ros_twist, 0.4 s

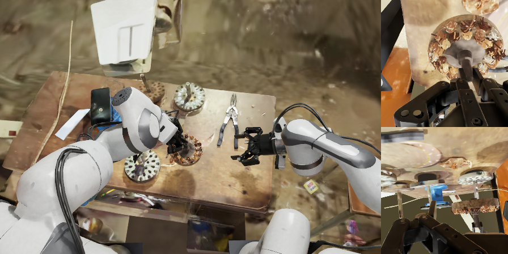R 389 -187 157, 15 85 -51, -97 24 10, 88. L 385 -4 207, -4 -45 -89, 100 -6 -1, 15. Camera -34 -38 1170, 45 1 -89, -2 -100 -2

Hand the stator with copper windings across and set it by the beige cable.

right_twist: {linear: {x: 0.020, y: -0.005, z: 0.005}, angular: {x: -0.11, y: 0.15, z: -0.20}}
right_gripper: {position: 0.087}
left_twist: {linear: {x: 0.008, y: 0.099, z: 0.060}, angular: {x: 0.00, y: 0.01, z: 0.01}}
left_gripper: {position: 0.001}
